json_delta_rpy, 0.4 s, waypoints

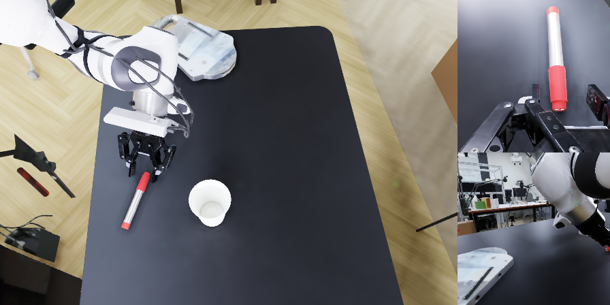R 461 160 20, -23 -66 -72, -94 34 -1, 55. Camera 649 -196 836, 3 45 -89, 100 -7 0

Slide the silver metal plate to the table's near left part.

{"arm": {"position": {"x": 4.8, "y": 32.3, "z": 48.0}, "rotation": {"roll": 5.5, "pitch": -2.2, "yaw": -2.6}, "grip": 0.61}}
